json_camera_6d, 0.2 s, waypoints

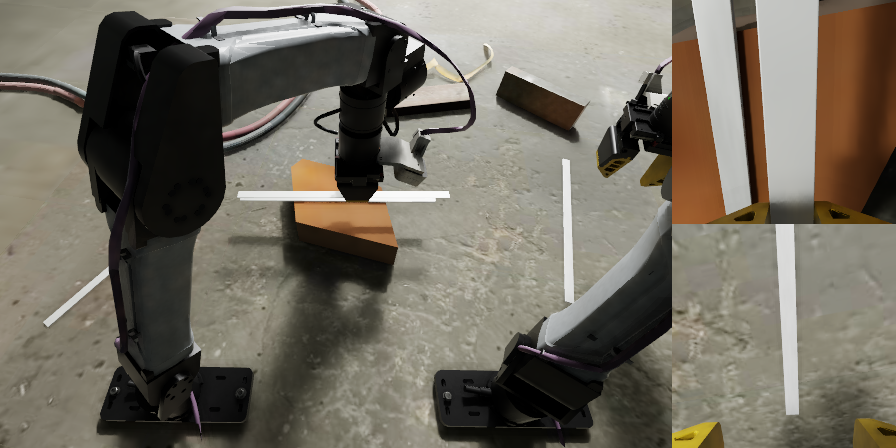R 424 -73 510, 1 58 81, 94 28 -20, 46. L 33 -53 567, 0 58 81, -1 81 -58, 14. Camera 549, -1 -57 -82
{"right": {"position": [0.424, -0.073, 0.510], "rotation": [0.344, -0.765, 0.544, 0.939, 0.277, -0.204], "gripper": 0.046}, "left": {"position": [0.033, -0.053, 0.567], "rotation": [1.000, 0.006, -0.007, -0.009, 0.814, -0.580], "gripper": 0.014}}

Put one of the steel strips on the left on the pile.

{"right": {"position": [0.424, -0.064, 0.540], "rotation": [0.333, -0.768, 0.548, 0.943, 0.265, -0.201], "gripper": 0.046}, "left": {"position": [0.033, -0.057, 0.588], "rotation": [1.000, 0.011, -0.006, -0.012, 0.813, -0.582], "gripper": 0.000}}
